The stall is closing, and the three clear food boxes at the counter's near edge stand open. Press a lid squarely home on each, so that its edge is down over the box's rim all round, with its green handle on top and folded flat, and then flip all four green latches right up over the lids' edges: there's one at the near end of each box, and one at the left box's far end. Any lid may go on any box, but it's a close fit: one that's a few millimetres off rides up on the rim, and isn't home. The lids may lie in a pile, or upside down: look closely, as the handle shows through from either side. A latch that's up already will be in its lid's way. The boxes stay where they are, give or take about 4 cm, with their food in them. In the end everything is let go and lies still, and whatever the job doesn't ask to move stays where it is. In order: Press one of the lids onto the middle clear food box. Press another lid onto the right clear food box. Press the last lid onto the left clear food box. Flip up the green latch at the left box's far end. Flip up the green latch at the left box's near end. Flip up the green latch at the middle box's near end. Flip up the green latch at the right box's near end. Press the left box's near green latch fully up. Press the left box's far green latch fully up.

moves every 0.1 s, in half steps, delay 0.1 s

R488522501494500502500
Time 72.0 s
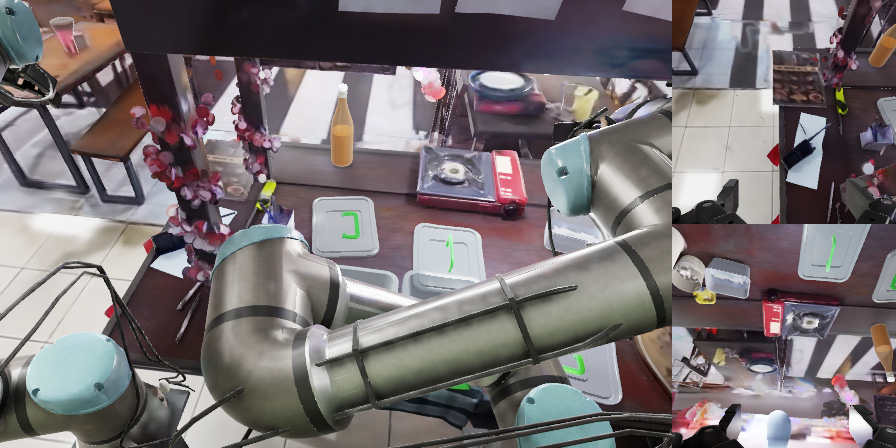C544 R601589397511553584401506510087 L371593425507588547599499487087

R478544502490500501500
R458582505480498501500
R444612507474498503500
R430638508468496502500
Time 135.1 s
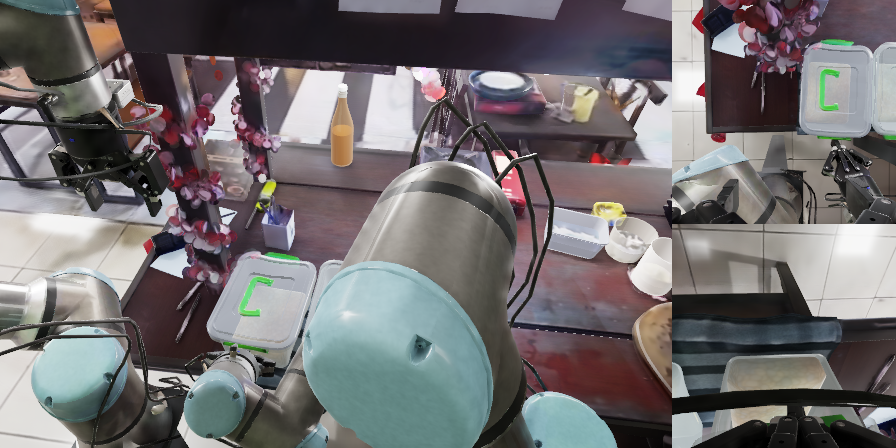C544 R458694360492575565401485505000 L426608369500600500599500487087

hold
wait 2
R498494492
R495490483
R490498455
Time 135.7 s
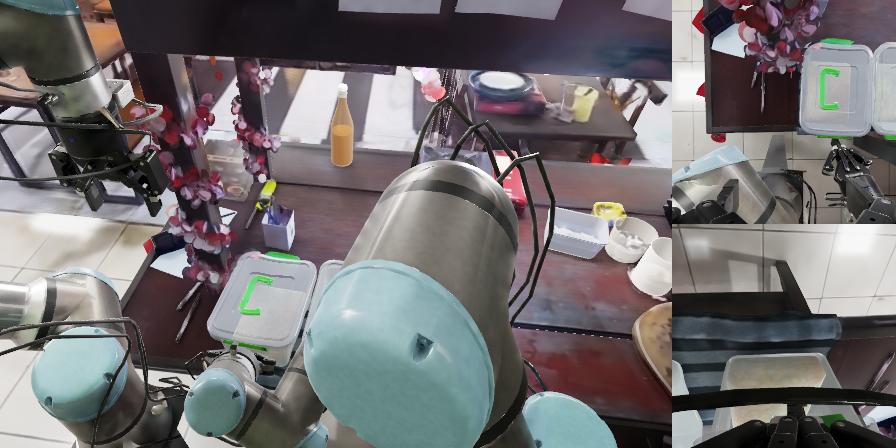C544 R458694361492575566401484506000 L426608369500600500599500487087

R485508429
R509520433499502496500
R533528444497506490500
R571542456497512482500
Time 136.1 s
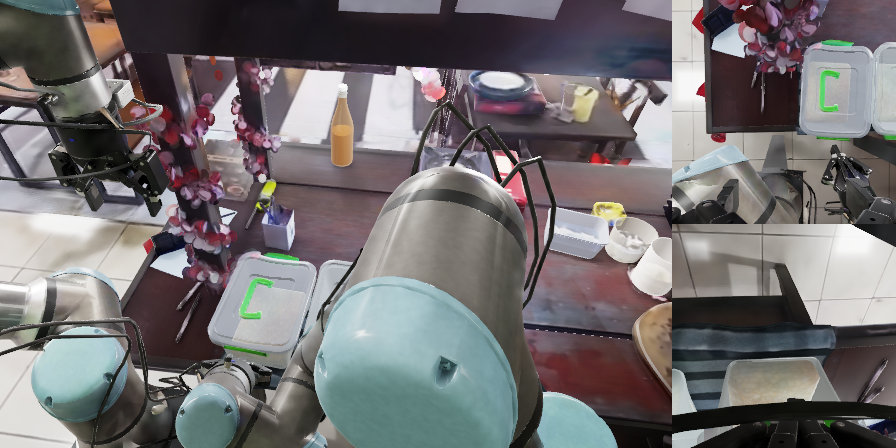C544 R457694355492575566401484506000 L426608369500600500599500487087

R606552463496516476500
R632558467494520470500
R648564467494522469500
R659564468493524467500
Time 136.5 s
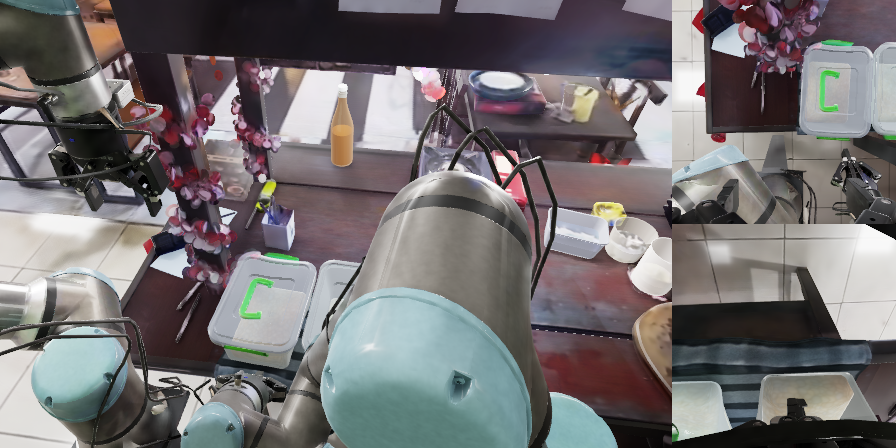C544 R468699350502576565401493512000 L426608369500600500599500487087

R666562470494522469500
R669552476495518474500
R669542480496514478500
R649530485498510486500
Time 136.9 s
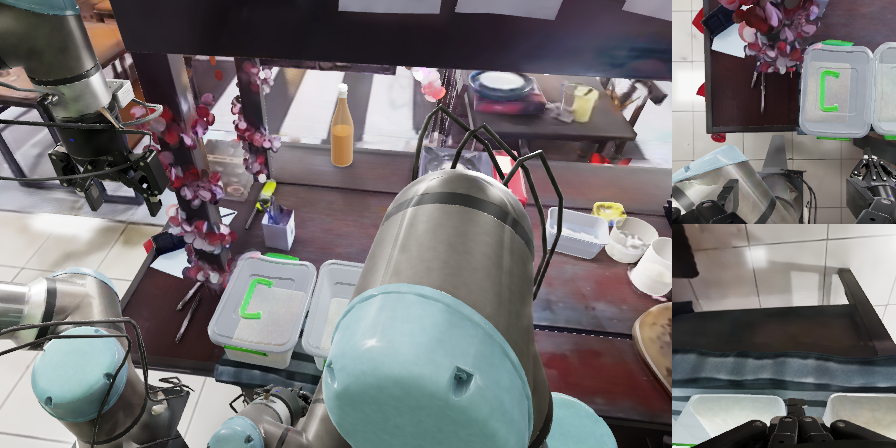C544 R487706347518576562402506521000 L426608369500600500599500487087

R631522488498506492500
R595514506
R566512524
R541508537
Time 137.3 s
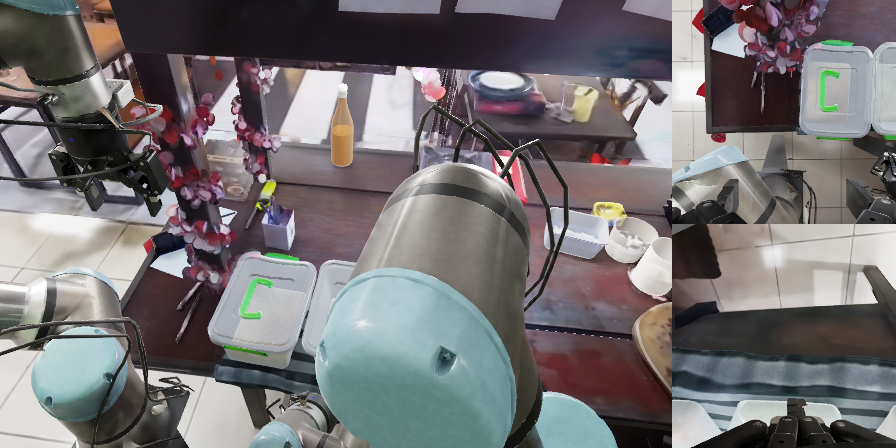C544 R502709346523576561403510524000 L426608369500600500599500487087

R526506545
R516502537
R512496528
R508486514
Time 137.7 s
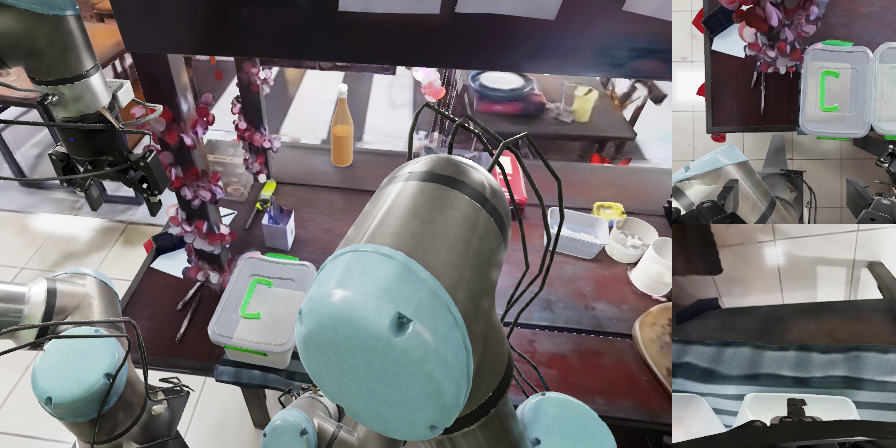C544 R506709351523576561403510524000 L426608369500600500599500487087

R505476505
R503464495
R501458489
R501454487
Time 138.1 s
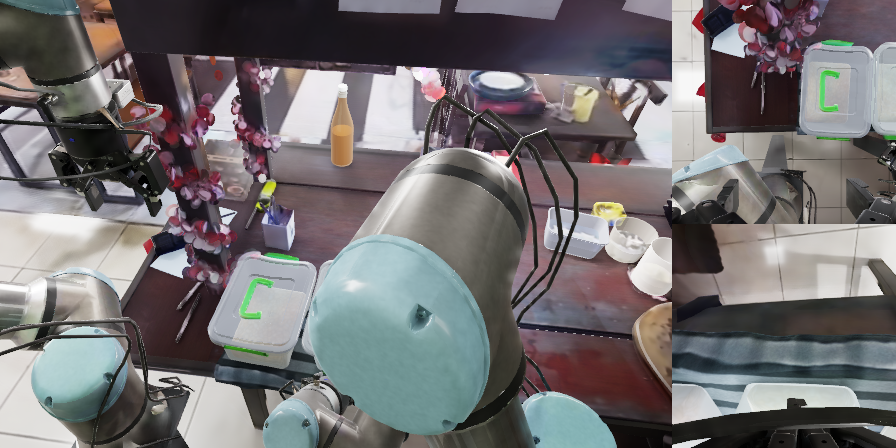C544 R506706353523576561404510524000 L426608369500600500599500487087

R500454485
R502456491
R503460495
R502462501
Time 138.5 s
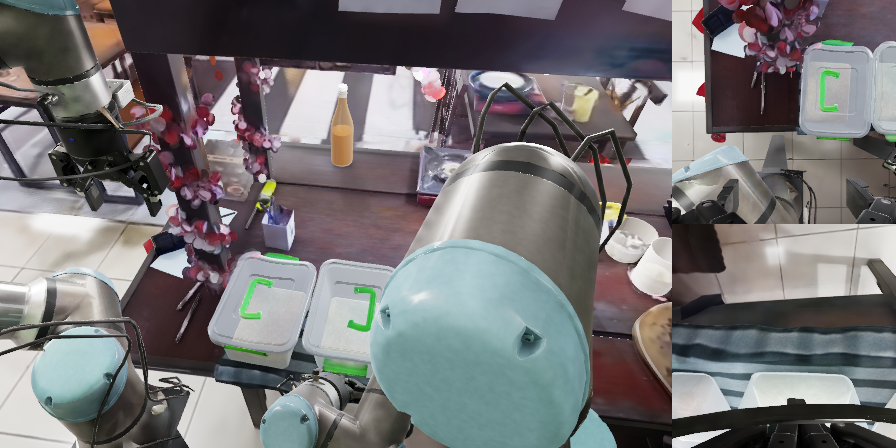C544 R506701352523576561404510524000 L426608369500600500599500487087

R502464506
R503468510
R503472512
R503480510
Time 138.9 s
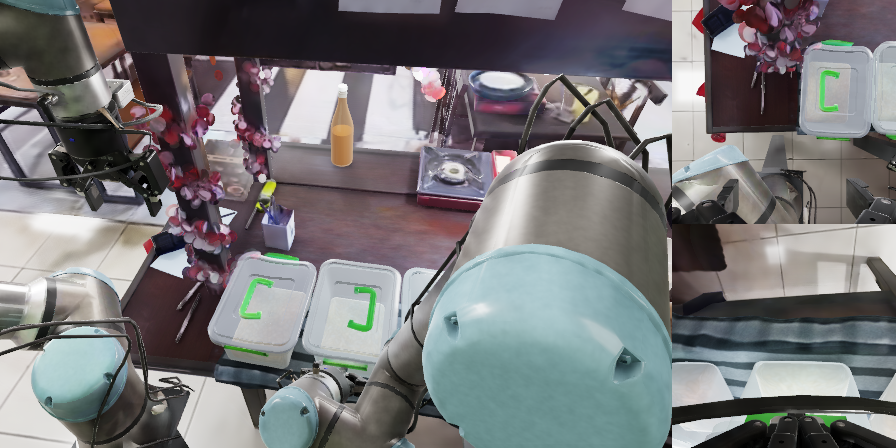C544 R507696352523576561404510524000 L426608369500600500599500487087

R502488508
R501494504
hold
hold
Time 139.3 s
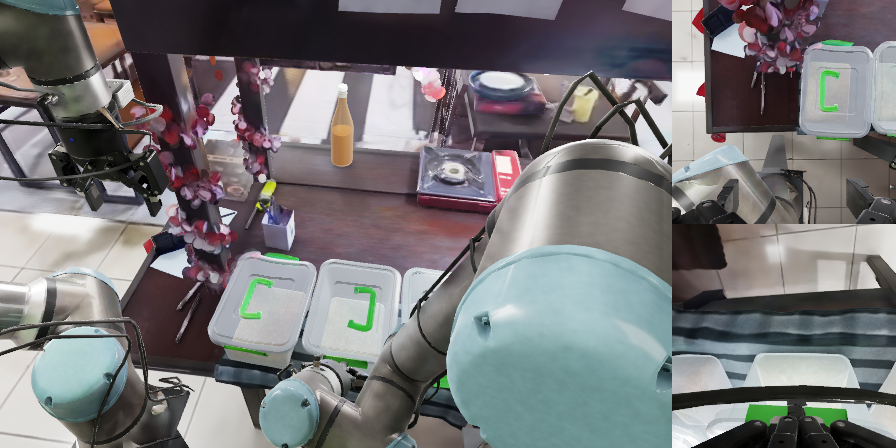C544 R507694354523576561404510524000 L426608369500600500599500487087

hold
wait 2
R500496492
R498490484
R493498456
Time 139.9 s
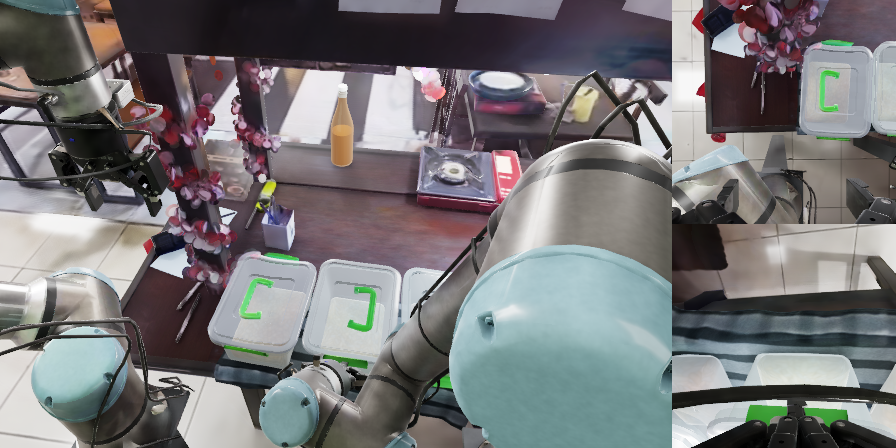C544 R507694353523576561404511524000 L426608369500600500599500487087

R490508432
R510518437500506494500
R532526450500510485500
R569536465497520474500
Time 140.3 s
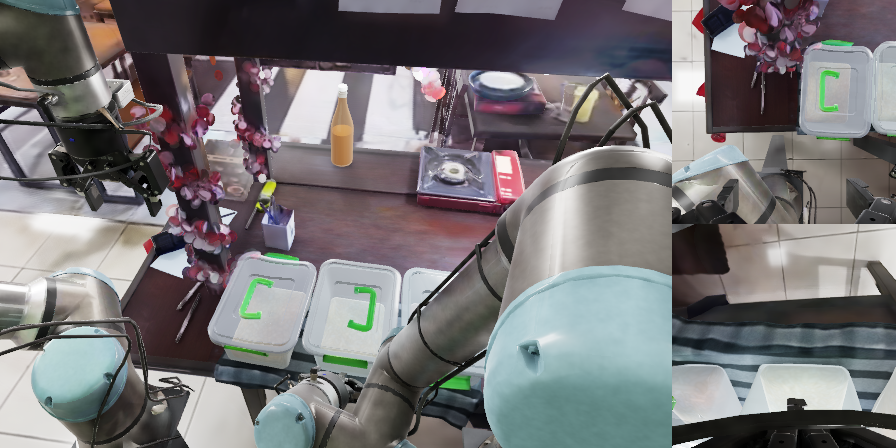C544 R507694347524576560404511525000 L426608369500600500599500487087

R597546476497526466500
R623554482495532458500
R640560483493538452500
R653560484493538452500
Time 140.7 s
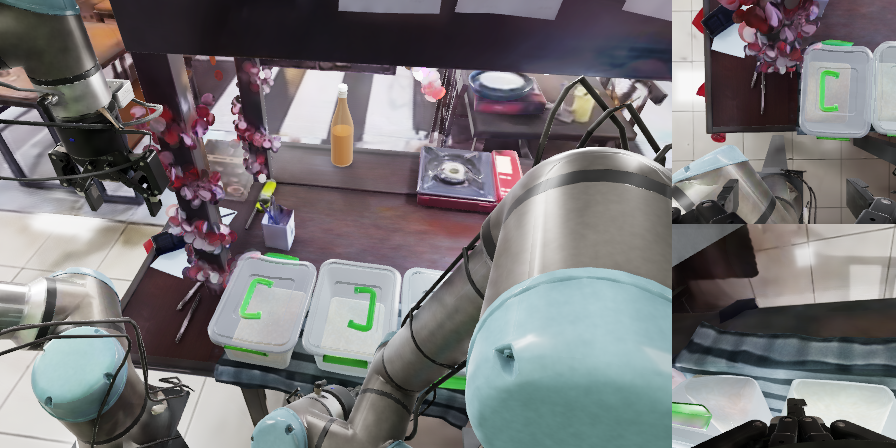C544 R517700344540573556409524534000 L426608369500600500599500487087

R659558484493536452500
R660548486496528462500
R660538488496522470500
R642526491499514482500
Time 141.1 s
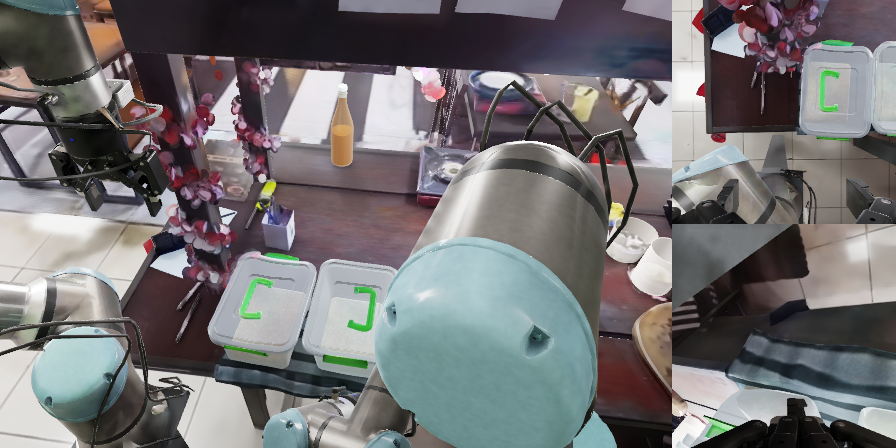C544 R535707342560565546421541545000 L426608369500600500599500487087

R623516496499508490500
R590510511500504494500
R559506528
R537502540
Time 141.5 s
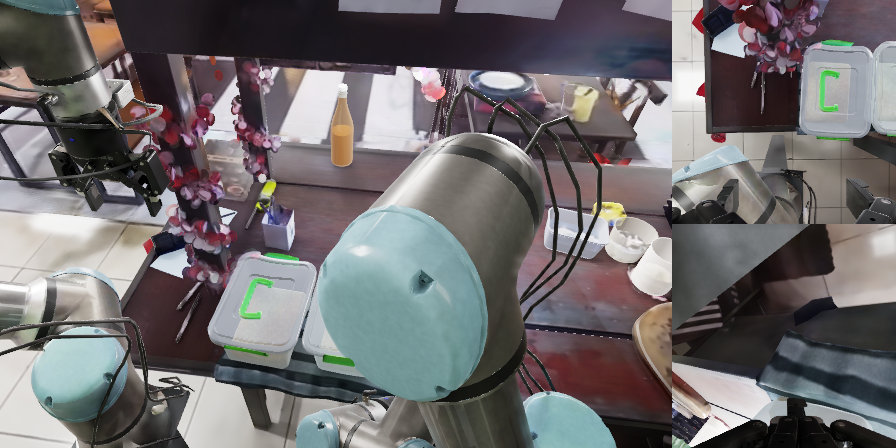C544 R550709342566561543426546549000 L426608369500600500599500487087

R523502548
R515496541
R511492532
R507480519
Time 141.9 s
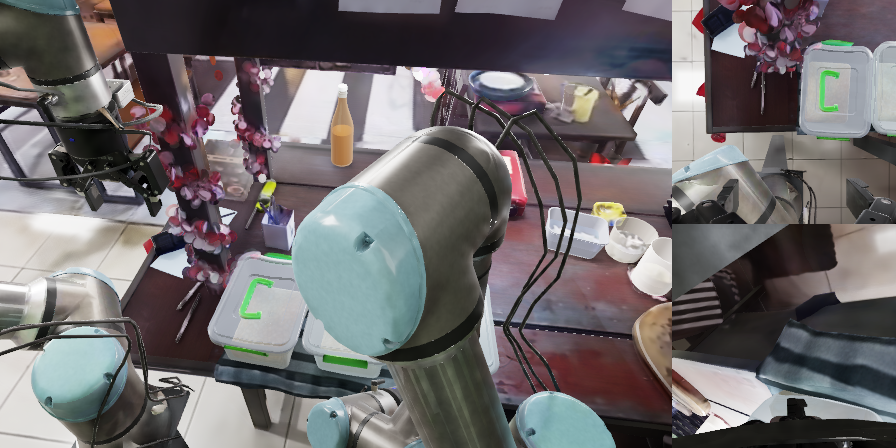C544 R553710347567561543426546549000 L426608369500600500599500487087

R504472507
R501460498
R500454492
R501450489
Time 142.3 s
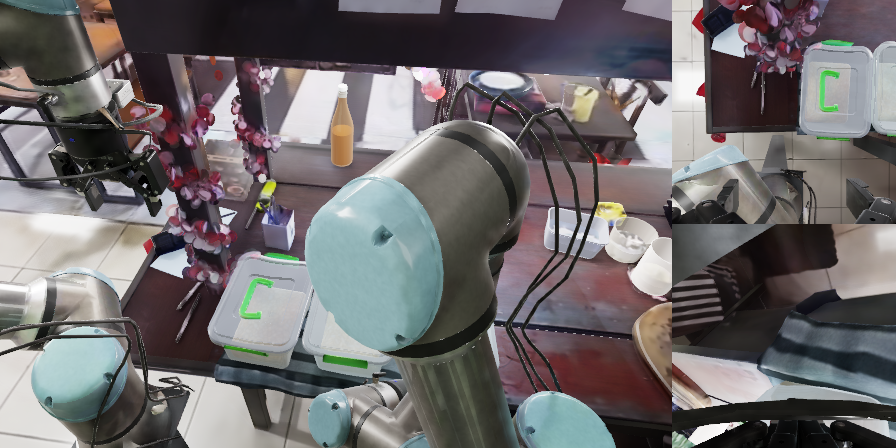C544 R554707349567561543426546549000 L426608369500600500599500487087

R499450490
R500452494
R501456498
R501460504
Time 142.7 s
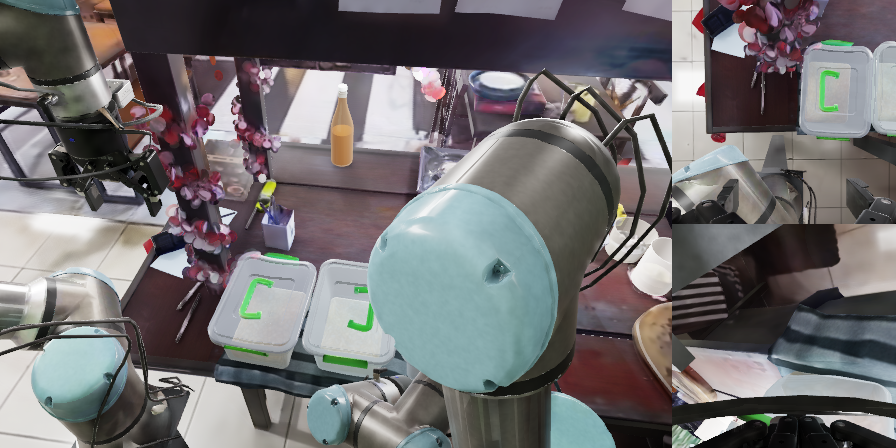C544 R554701347567561543426547549000 L426608369500600500599500487087

R502462508
R501466512
R502470516
R502476514
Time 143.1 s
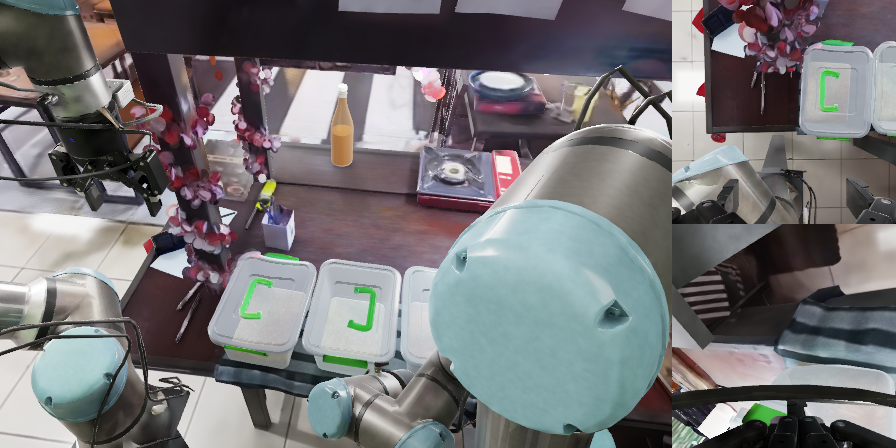C544 R554696348567561543426546549000 L426608369500600500599500487087

R501482512
R500488508
R500494506
R501496504
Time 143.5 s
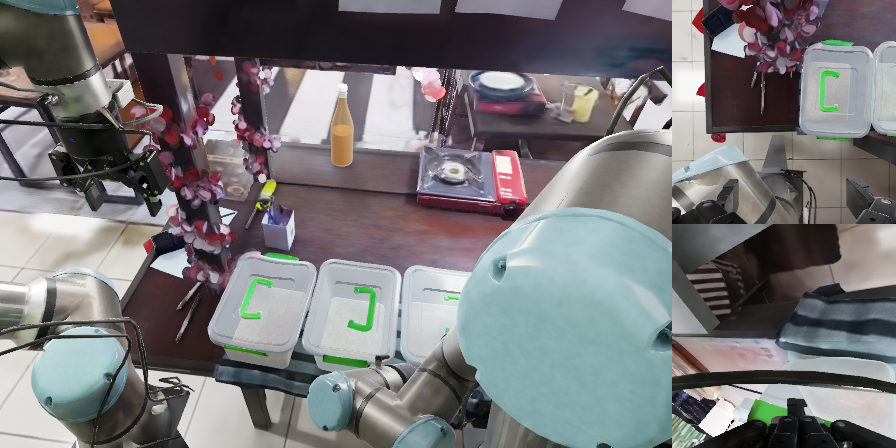C544 R554694349567561543426546549000 L426608369500600500599500487087

hold
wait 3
R500494492
R498490484
R489476474498500501540
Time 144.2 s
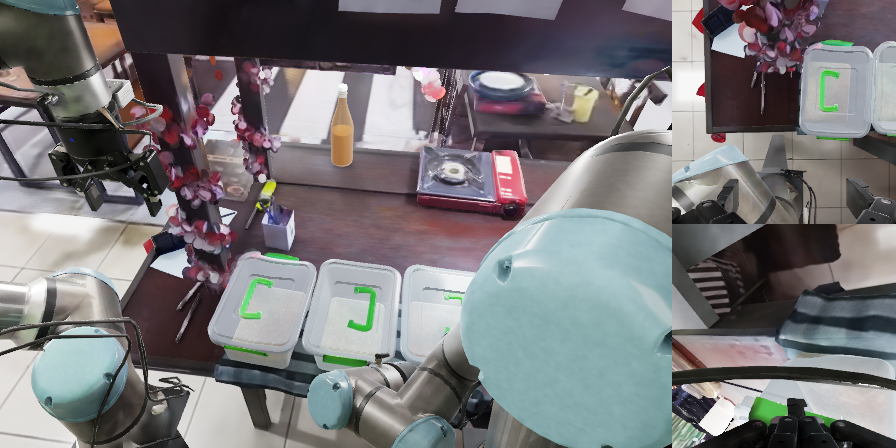C544 R554694350567561543426546549000 L426608369500600500599500487087

R479466466498500501540
R463448456498500501540
R453432448500500500540
R451430447500500500540
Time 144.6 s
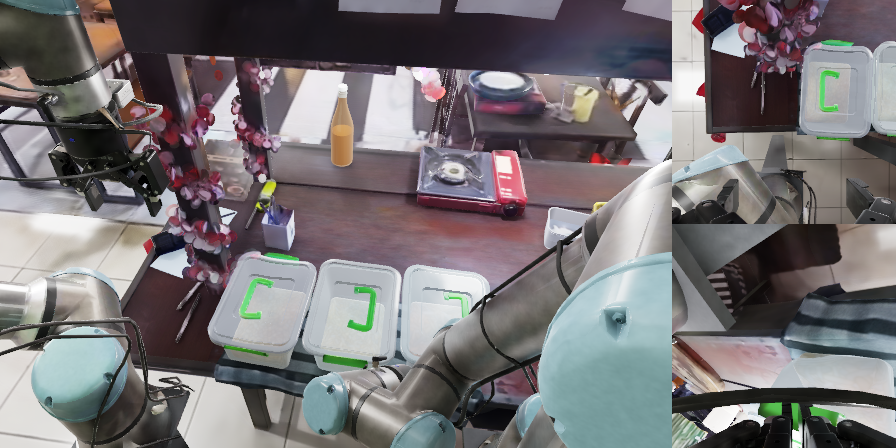C544 R552690346567561543426547549016 L426608369500600500599500487087

R453430448500500500540
R465448462500500500540
R478464473500500500540
R488480485500500500540
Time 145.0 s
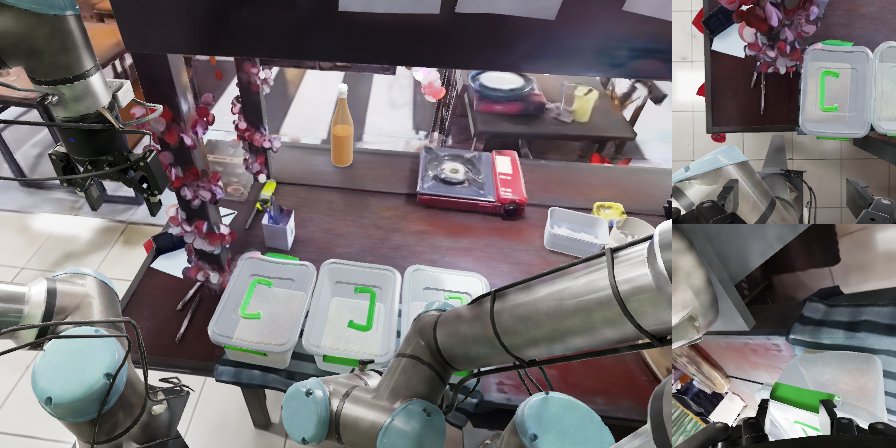C544 R547682341567561543426546549050 L426608369500600500599500487087

R494490491500500500532
R497496495500500500516
R497498497500500500508
R499500498498500501506
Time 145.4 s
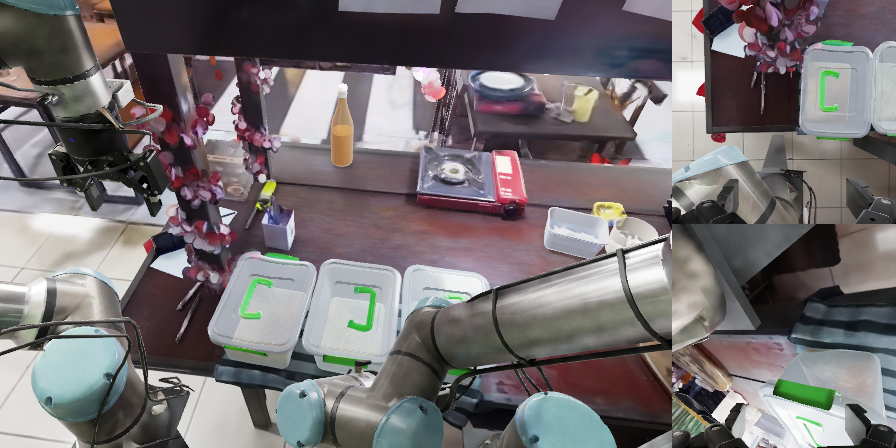C544 R546680339567560544426546549084 L426608369500600500599500487087

hold
hold
hold
hold
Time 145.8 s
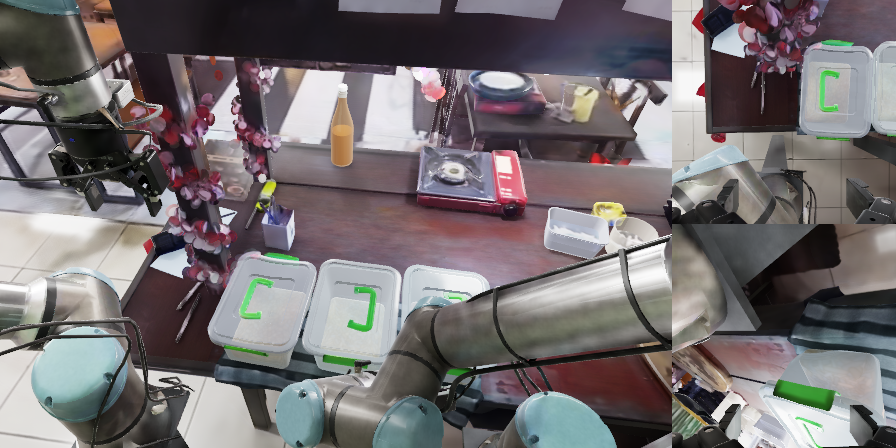C544 R545680339567561543426547548087 L426608369500600500599500487087

hold
hold
hold
hold
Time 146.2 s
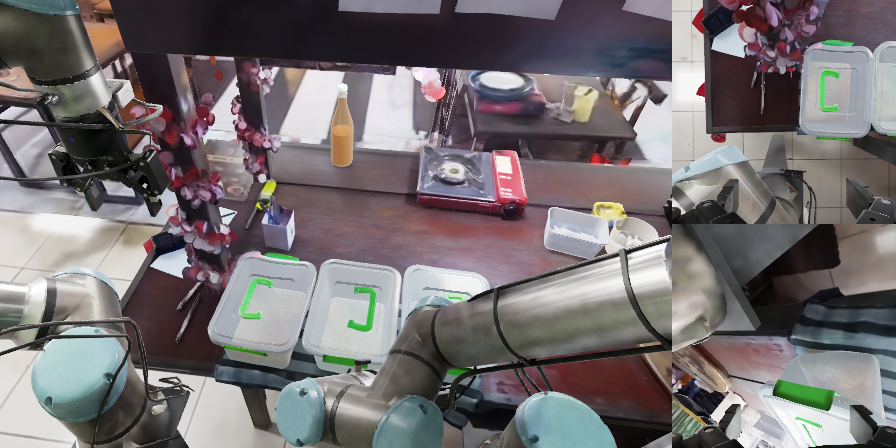C544 R545680339566561543426547548087 L426608369500600500599500487087

R476504502502496506460
R452510505503492512460
R409518510504484522460
R373524513506478531490
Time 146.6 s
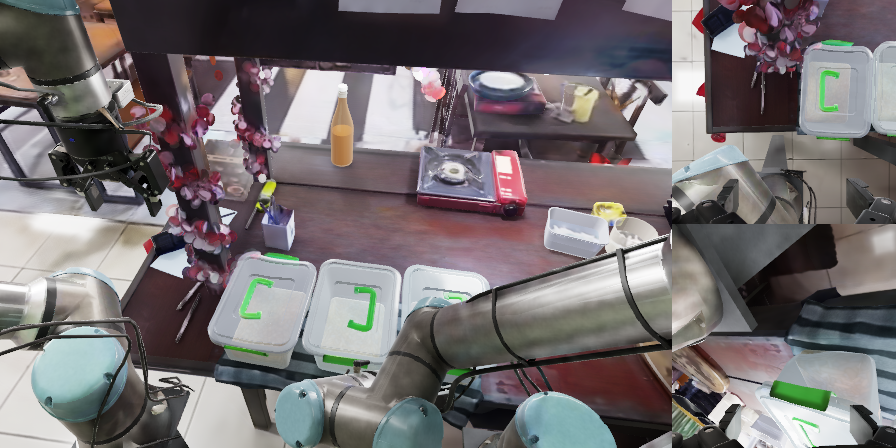C544 R543681339565562544424545548083 L426608369500600500599500487087

R345528516506472538460
R327532517507468544460
R316534518508466545460
R310534517508464545460
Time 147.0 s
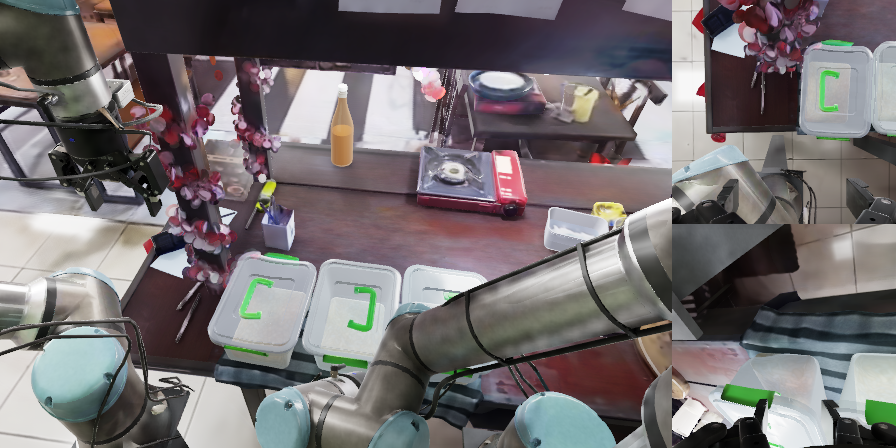C544 R527684341550569552414532540045 L426608369500600500599500487087

R308534518508464545460
R308534516508464545468
R308534516507464548484
R308534516507464548492
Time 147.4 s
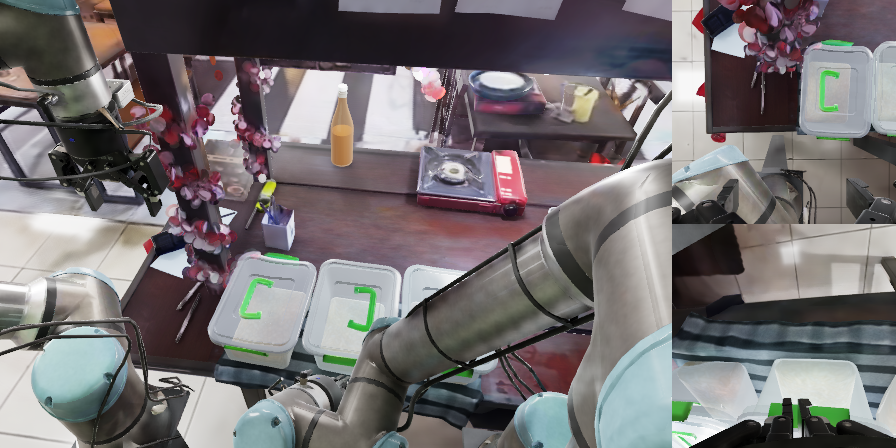C544 R504688344528575560405513527007 L426608369500600500599500487087

R309534520506466546494
R308532524507468544500
R315530535507474535500
R322526545505478528500
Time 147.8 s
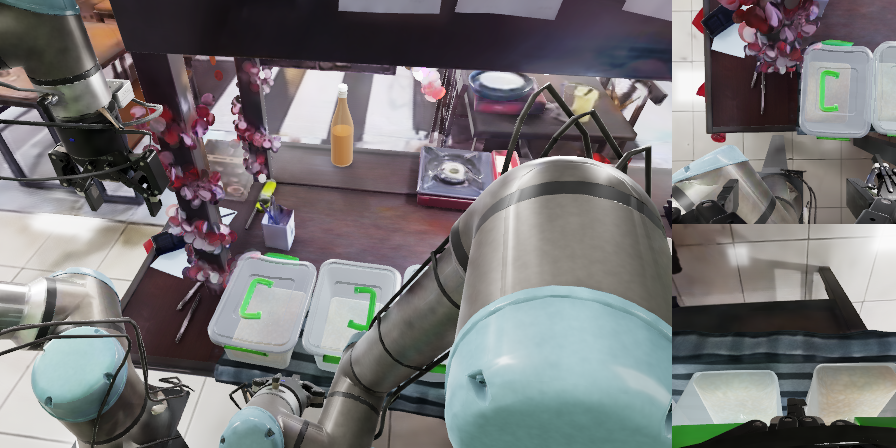C544 R481693346504576564401494514000 L426608369500600500599500487087

R346520549503486518500
R369516551503492510500
R411510553502496506500
R448504553
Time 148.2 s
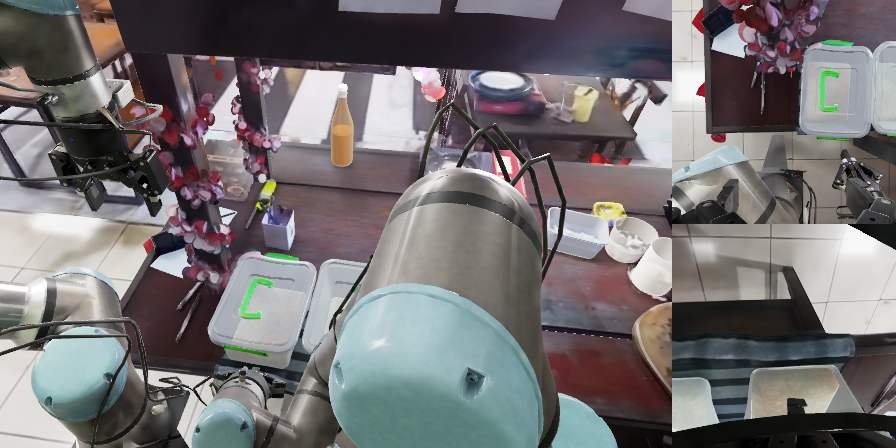C544 R462695352493575566401485507000 L426608369500600500599500487087

R473498546
R490496542
R496494532
R499494527
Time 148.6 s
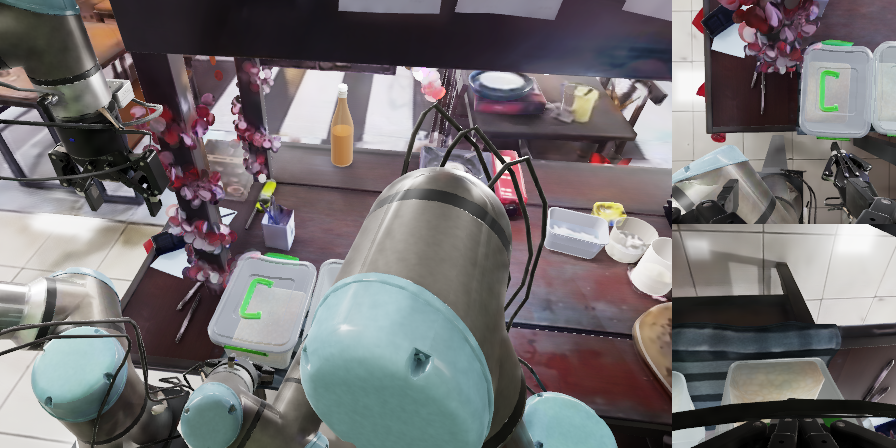C544 R458695358492575566401484506000 L426608369500600500599500487087

R499496519
R499496513
R498496509
R497496505
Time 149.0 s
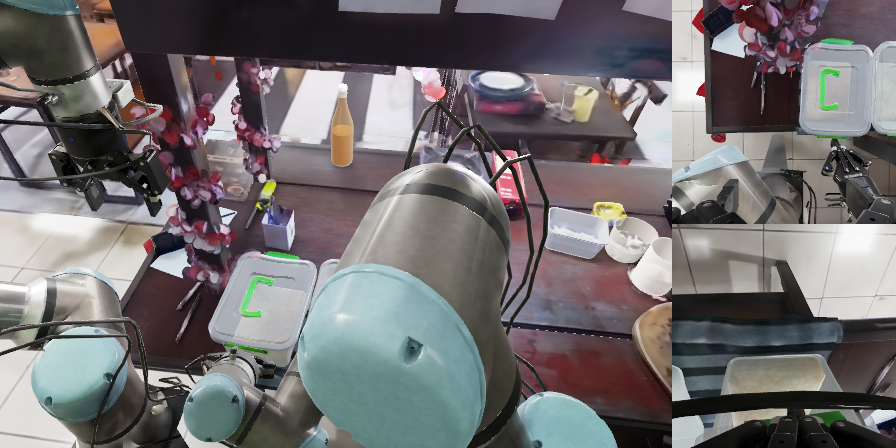C544 R458695360492575566401484506000 L426608369500600500599500487087

R497496503
R497496503
R497498503
hold
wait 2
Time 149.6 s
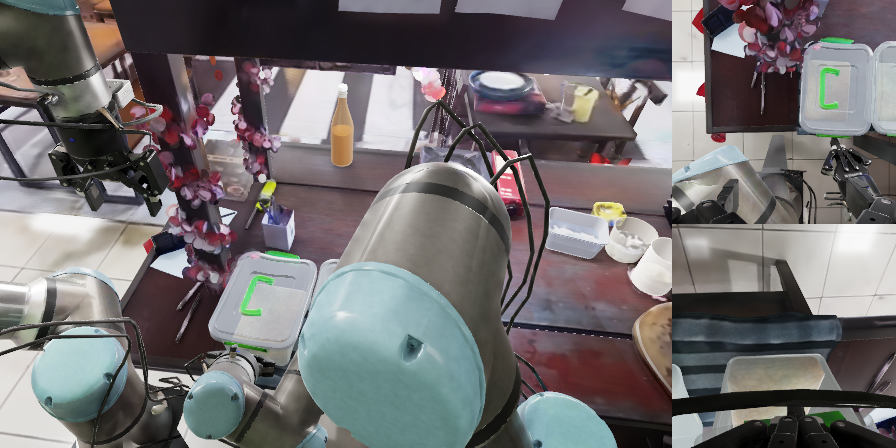C544 R458695361492575566401484506000 L426608369500600500599500487087

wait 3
R497492480
R494482462
R491458442
R487434429
R487426429
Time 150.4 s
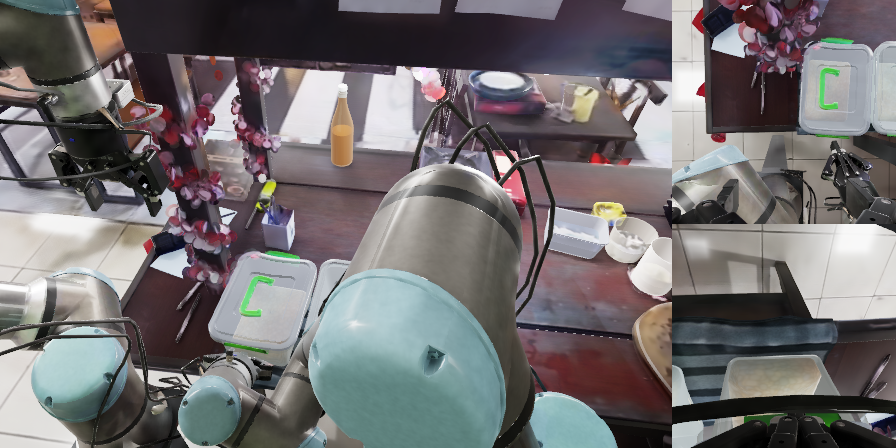C544 R457693357492575566401484506000 L426608369500600500599500487087

R488424431
R490442449
R495462466
R497478480
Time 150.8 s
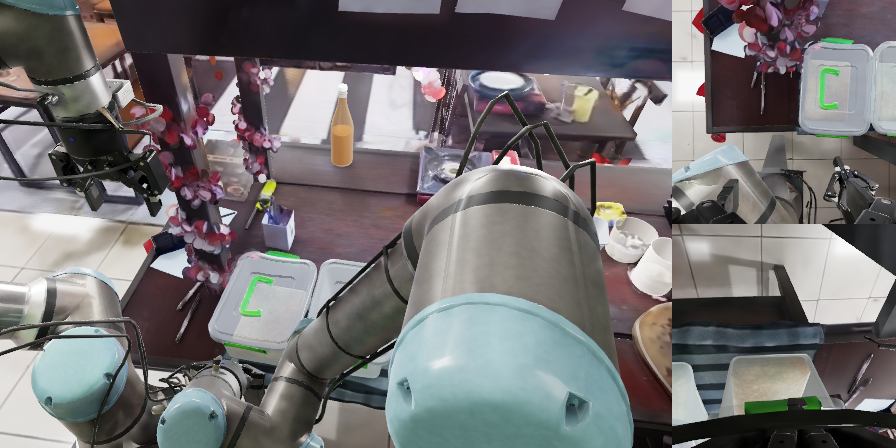C544 R455684349492575566401484506000 L426608369500600500599500487087

R499488490
R500494494
R501496498
hold
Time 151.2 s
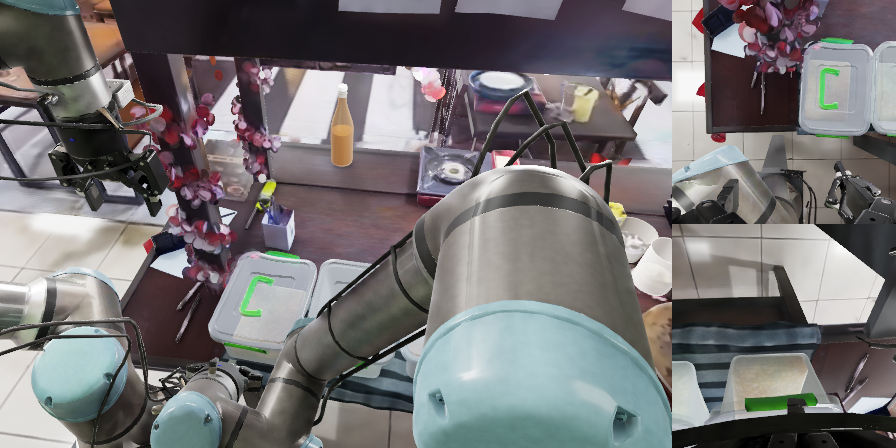C544 R455682348492575566401484506000 L426608369500600500599500487087

hold
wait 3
R504502524491500498500
R511502549483500498500
R517502589470500498500
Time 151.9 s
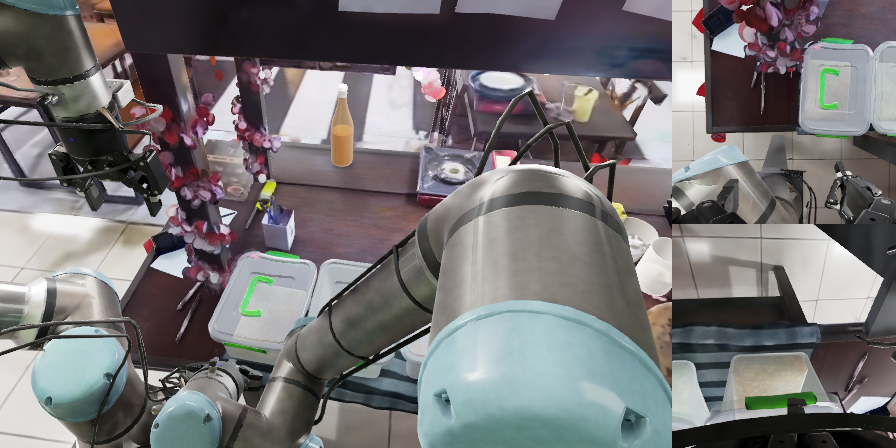C544 R455682348492575565401484506000 L426608369500600500599500487087

R524502620460500498500
R529500648452502500500
R531498664446502500500
R534498673442502501500
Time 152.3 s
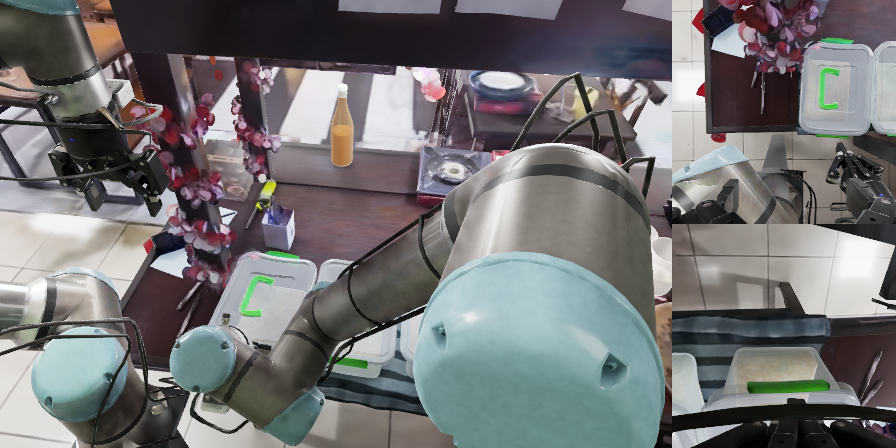C544 R458683361493584553401487509000 L426608369500600500599500487087

R535496679442502501500
R538496680440502501500
R538494682440502501500
R538496682440502501500
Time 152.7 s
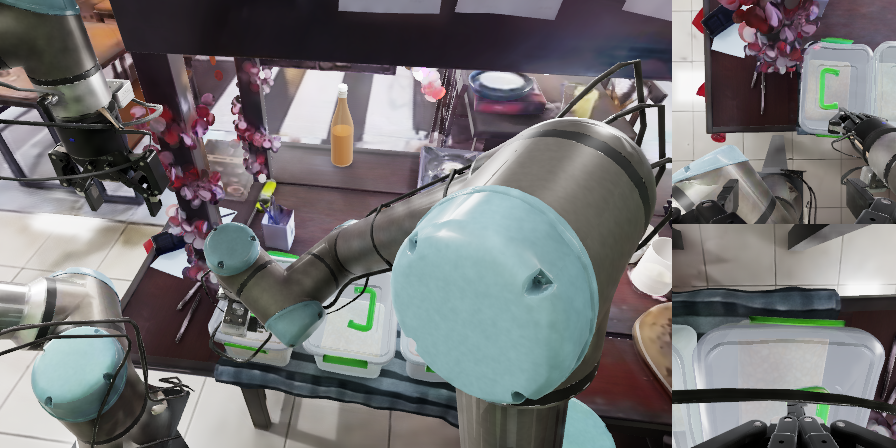C544 R462683382494595531401490513000 L426608369500600500599500487087

R538496682440502501500
R539496684440502501500
R539496684440502499500
R539496684440502499500
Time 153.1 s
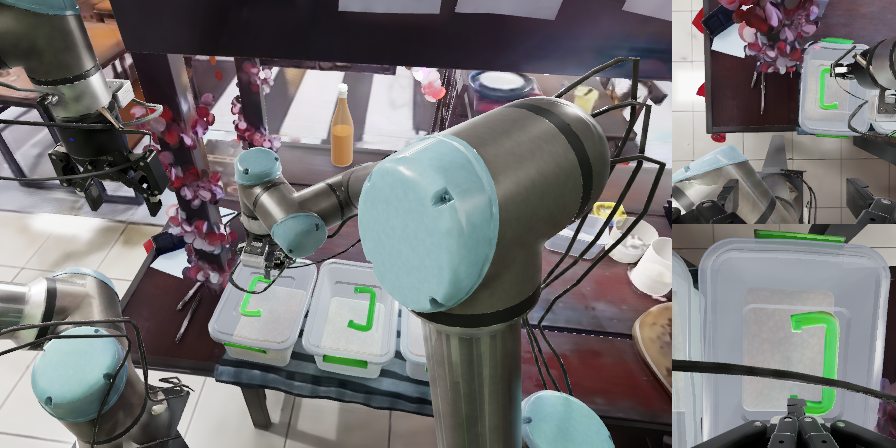C544 R466682404494600507401493516000 L426608369500600500599500487087

R540498682440502499500
R536528660444502500500
R531556639449502501500
R522578591463502502500
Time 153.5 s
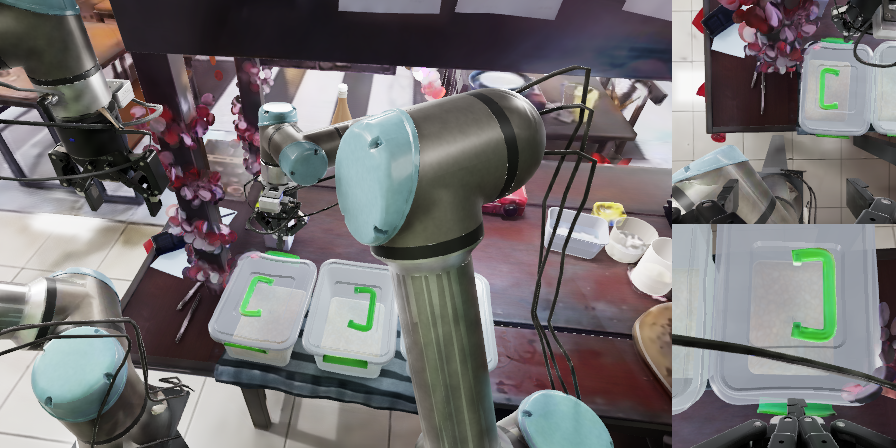C544 R471683426495598482402498517000 L426608369500600500599500487087

R513592550475502500500
R505572509488500501500
R497550482494500500500
R494526470
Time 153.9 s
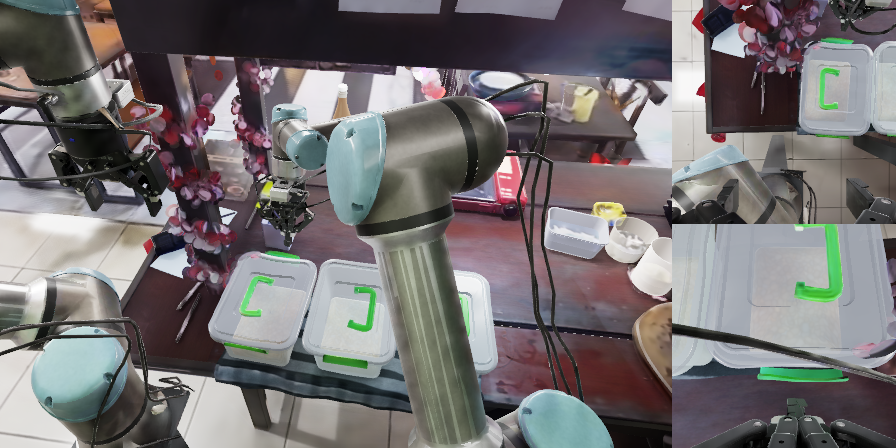C544 R473692433495595471402500518000 L426608369500600500599500487087

R492514463
R493504467
R492498471
R494496479
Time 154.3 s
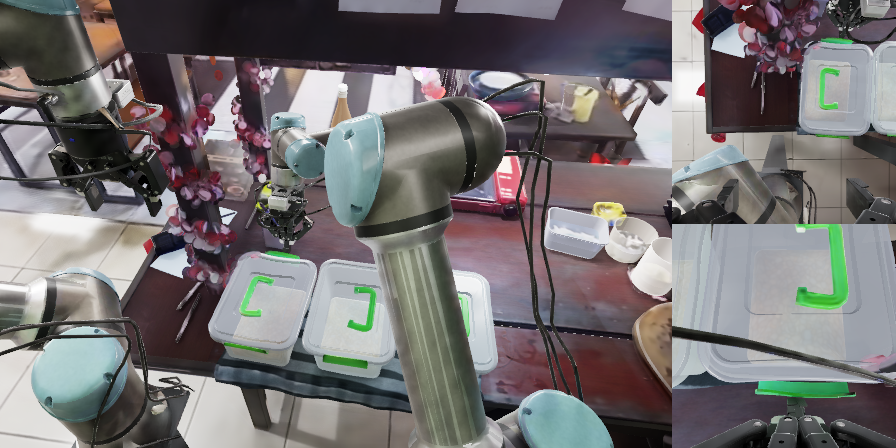C544 R472694430495595470402501518000 L426608369500600500599500487087

R495496483
R497498488
R497500490
R498500494
